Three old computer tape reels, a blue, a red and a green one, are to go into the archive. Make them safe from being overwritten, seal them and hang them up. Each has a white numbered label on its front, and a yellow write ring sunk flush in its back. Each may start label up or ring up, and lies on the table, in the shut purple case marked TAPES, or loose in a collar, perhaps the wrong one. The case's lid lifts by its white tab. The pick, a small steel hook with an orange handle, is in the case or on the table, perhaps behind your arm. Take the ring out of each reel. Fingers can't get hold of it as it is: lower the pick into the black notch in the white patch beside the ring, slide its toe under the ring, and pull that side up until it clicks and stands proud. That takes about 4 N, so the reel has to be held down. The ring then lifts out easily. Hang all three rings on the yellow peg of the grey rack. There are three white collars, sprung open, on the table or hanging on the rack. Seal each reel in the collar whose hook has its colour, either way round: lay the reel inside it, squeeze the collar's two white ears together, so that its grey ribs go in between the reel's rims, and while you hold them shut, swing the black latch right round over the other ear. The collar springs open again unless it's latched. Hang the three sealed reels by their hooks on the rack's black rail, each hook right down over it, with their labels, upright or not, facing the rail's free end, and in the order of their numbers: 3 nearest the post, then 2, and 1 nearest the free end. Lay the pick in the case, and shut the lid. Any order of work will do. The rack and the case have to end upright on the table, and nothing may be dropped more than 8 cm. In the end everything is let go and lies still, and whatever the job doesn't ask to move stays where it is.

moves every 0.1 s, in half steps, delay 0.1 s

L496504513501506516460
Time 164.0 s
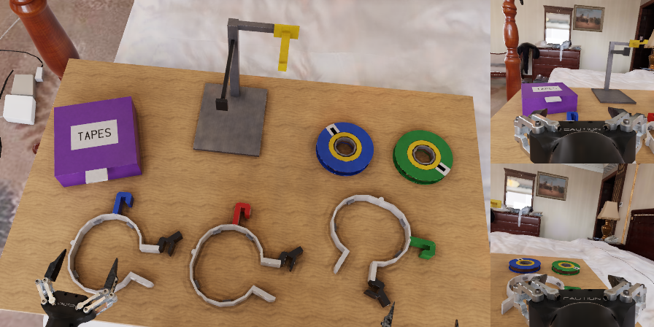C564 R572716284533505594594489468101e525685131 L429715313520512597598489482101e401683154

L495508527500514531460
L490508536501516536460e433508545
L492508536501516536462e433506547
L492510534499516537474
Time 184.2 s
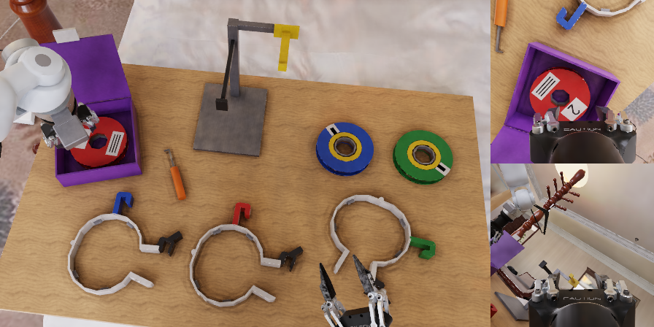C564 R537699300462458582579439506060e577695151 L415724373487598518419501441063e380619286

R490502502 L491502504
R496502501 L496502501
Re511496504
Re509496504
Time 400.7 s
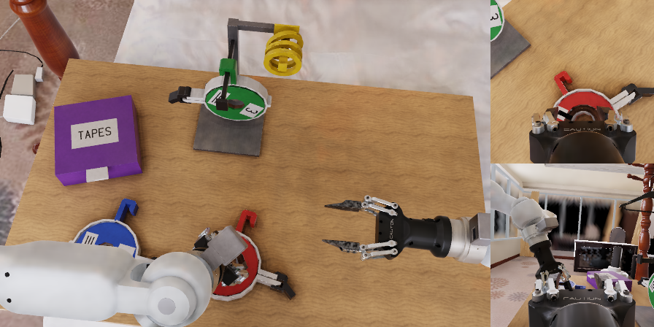C564 R536698311401495513514495599059e621647231 L496728317525587542567516428067e388663292

L511500474482504503500
Re501520492 L508498488492502501500
Re500520490 L506498491494504501500e509458515
L508498486490504502500e511446516
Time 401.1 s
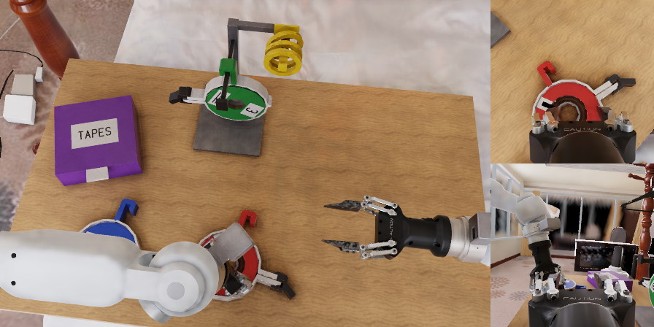C564 R536698311401495513513495599059e621648231 L498730311524593529565507425067e391656296

L505498493492502501500
L505498495494502501500
L504498491494502501500e512456512
L507498493496502501500e515446514
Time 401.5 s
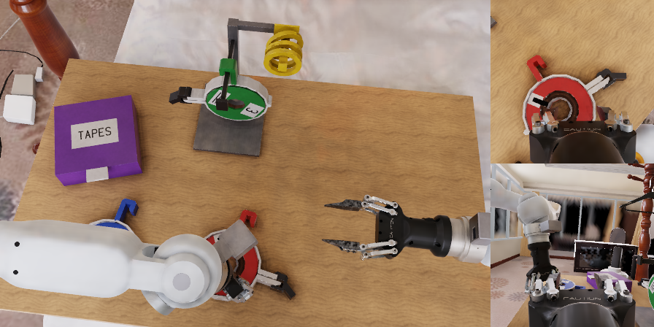C564 R536698311401495513513495599059e621649230 L499731307523595521564502423067e392650298

Re499516494 L504498497496502503500
Re499518494 L505500493494502501500
L504496501e512458508
L503494506e511458506
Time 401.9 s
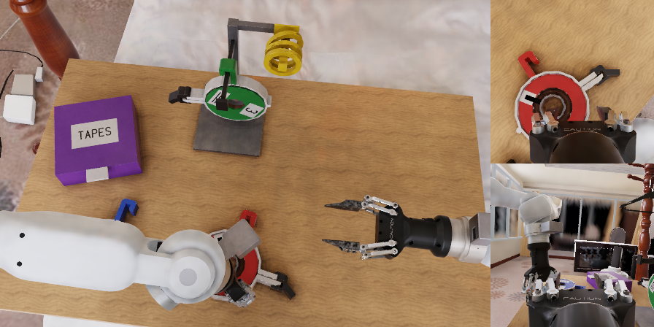C564 R536698311401495513513495599059e621651229 L499732305523596516563498422067e394643299

L500494510
L503496506
L505494505
L503496504
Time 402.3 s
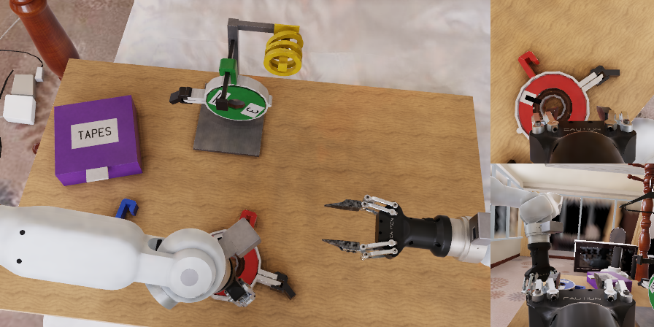C564 R536698311401495513513495599059e621651229 L499732305523596516563498422067e395639300

L503496504
hold
hold
hold
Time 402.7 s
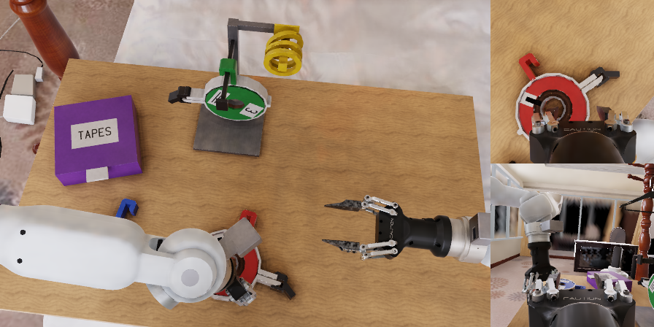C564 R536698311401495513513495599059e621651229 L500732306523596517563499422067e396639300

hold
hold
hold
L500514502
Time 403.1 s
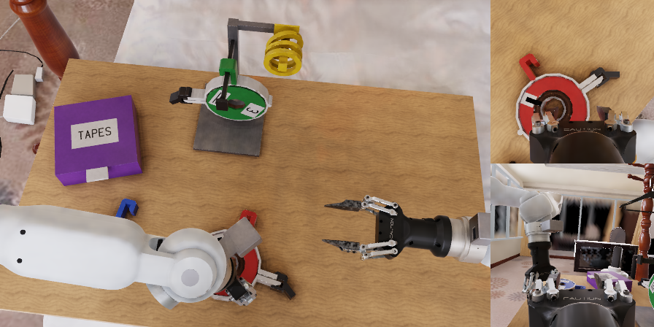C564 R536698311401495513513495599059e621651229 L500732306523596517563499422067e396639300

L503526504500498500500
L500528500e518480509
L500524498e520466509
L497518505
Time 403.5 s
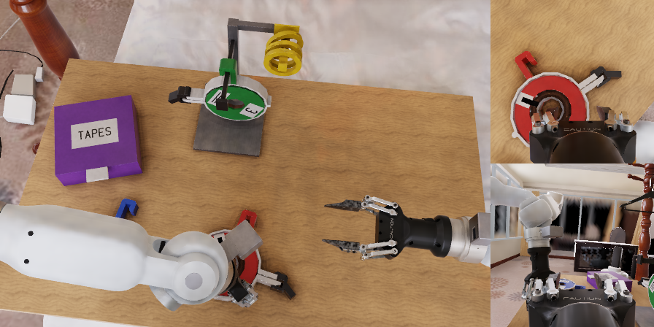C564 R536698311401495513513495599059e621651229 L500736306523596517563498423067e398638301

L496518501
L500516500e517478505
L500518498e522470508
L496508503
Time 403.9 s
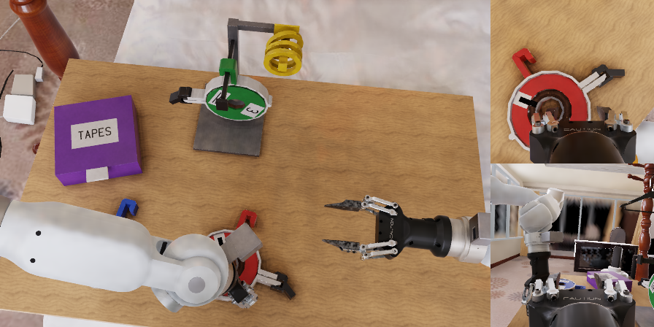C564 R536698311401495513513495599059e621651229 L500739306523596517564498423067e400634302

L496508501
L500508502e517478505
L500506500500500500460e517478505
L496502503502500502460
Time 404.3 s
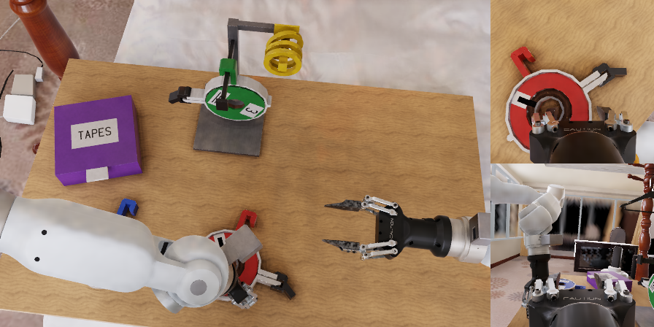C564 R536698311401495513513495599059e621651229 L500740306523596517564498423067e402631303

L500502500500500502460
L500500498500500500460
L500500498498500500460
L500502498498500500460
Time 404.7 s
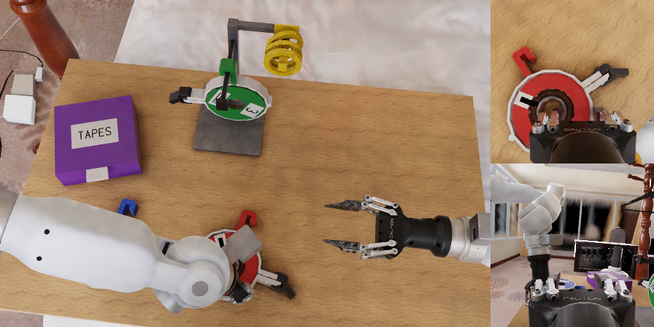C564 R536698311401495513513495599059e621651229 L500740307522596518564500423048e403629303

hold
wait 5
L500470498500502498490
L500440498
L505420505503504493490
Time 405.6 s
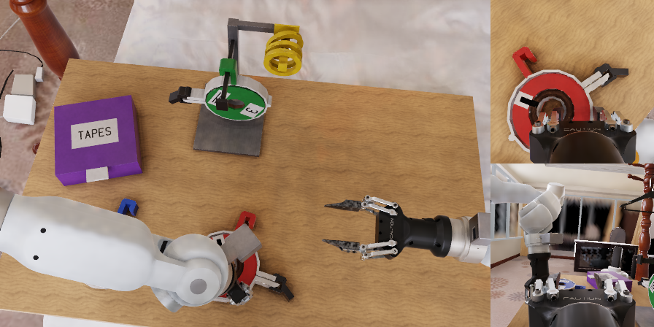C564 R536698311401495513513495599059e621651229 L499740306522596516563499423048e403628303

L505446507503504495490e491444485
L500456502503512485490e460458471
L494454501504522475490
Re499514496 L487452498503524473490
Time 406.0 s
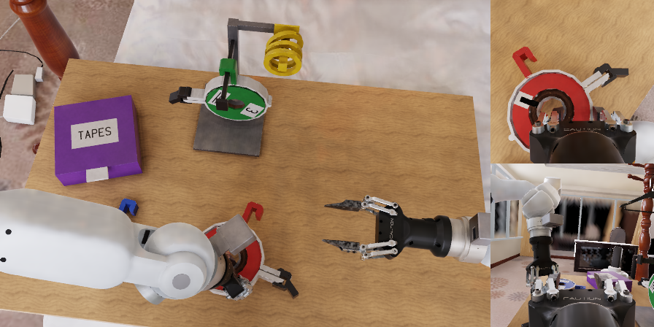C564 R536698311401495513513495599059e621651229 L501726306532593516556494417048e395619297

Re499514496 L491454498503526471490e411494435
L493452497503526471490e423488433
L488454502503524473490
L492456499503524471490
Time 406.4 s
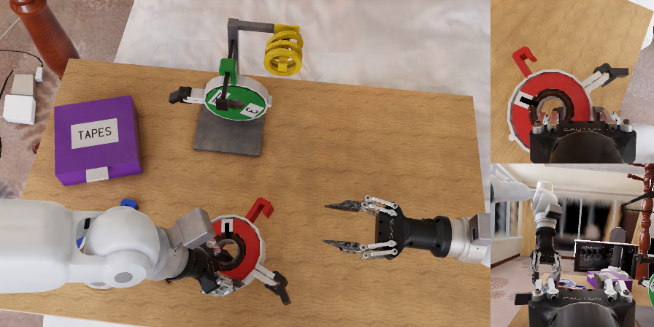C564 R536698311401495513513495599059e621652228 L499717304553584508536486408048e377620284

L492456503502522469490
L493460505502522469490e461500452
L491462508503524471490e473498462
L489468506503524473490
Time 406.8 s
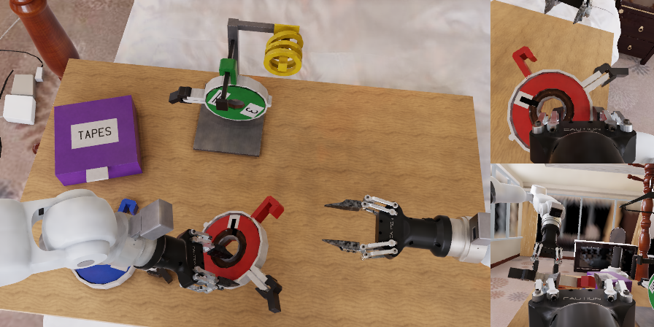C564 R536698311401495513513495599059e621653228 L498708302571570497513482403048e366623273

Re499514496 L490468510505524471490
R473508499491508508508e499522486 L491472506503524471490
R449514497483518517508 L491474508503524471490
R430520486479518520506 L491476506503524471490
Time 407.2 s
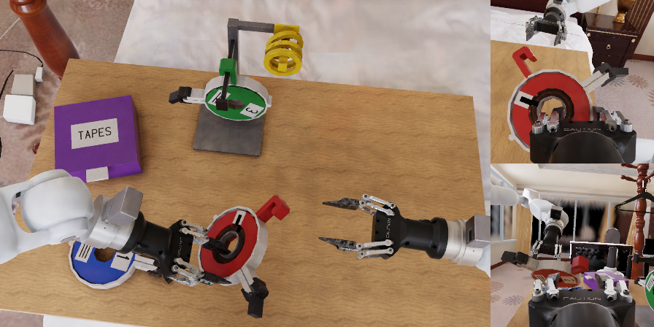C564 R533699312402492519519499598063e621655226 L496701302582554483490484402048e363626270

R430520486479518520500 L491478508503524471490
R432520486479516520500 L493480507503524473490
R441518487481514518500e495538483 L493484507504520477490
R453512488488510512500e495536483 L498488509503514483490e509522517
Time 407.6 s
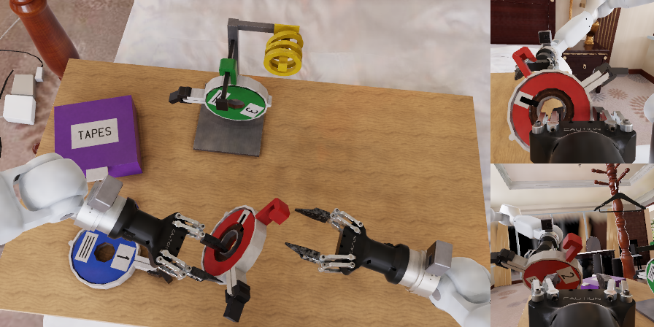C564 R519703310408483534531517593067e621659223 L494697301587537467469490406048e365629273

R464506492492510512500 L499488506501512486490e509522515
R469504496492508510500 L499486504501510486490
R468506494491506508500 L499488506502508487490
R475504496493506507500 L501490504502508489490
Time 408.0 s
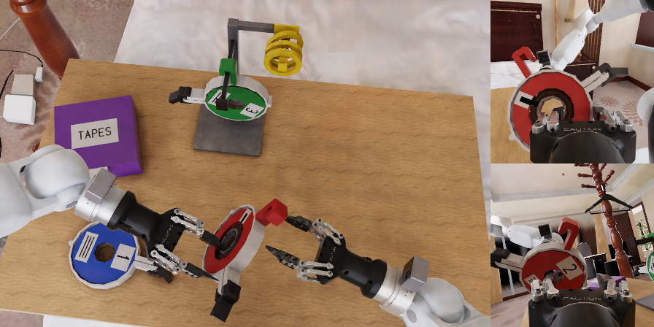C564 R512704309411480541536525590067e620664222 L493695301587530460460493408048e367632277

R479502494495504507500e494524489 L501490504502506491490
R483502495495504505500e493524485 L501490504501506492490
R487500498 L503490504501504494490
R491498498 L500488502502510487490
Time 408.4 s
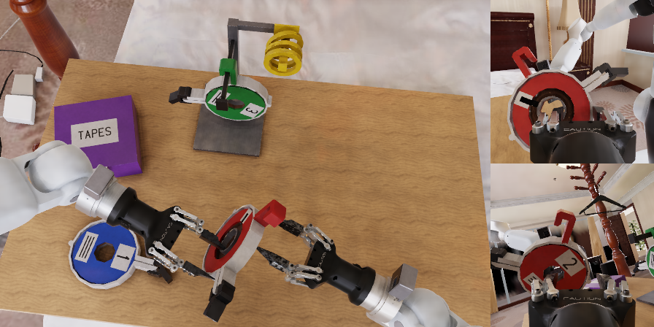C564 R508705308414478546539531587067e619667220 L493694301586525455455496411048e369634280

R496498501 L496480499502518477490
L497486505503516481490
L502494510502506491490
Re497510492 L503494508e500512500
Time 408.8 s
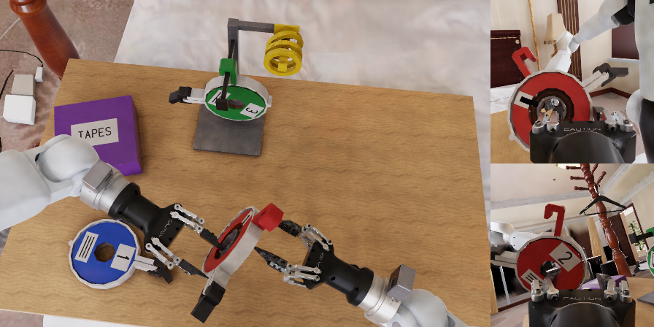C564 R507705308414478546539531587067e619668220 L492692300583516447446503416048e373636283

Re499510492 L503494504e495510495
L502494502
L502494502
L500494502
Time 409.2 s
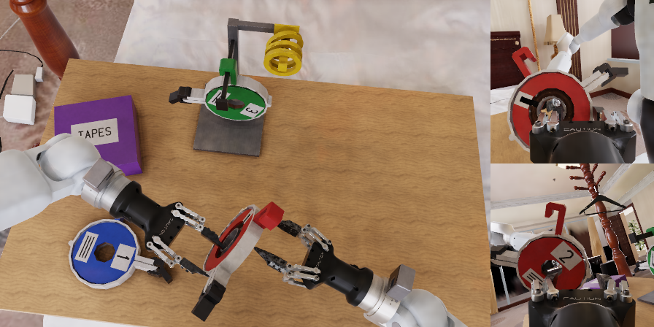C564 R507705308414478546539531587067e619669219 L492692300583515447446503416048e373638283

L500494502
L502494502
hold
hold
hold
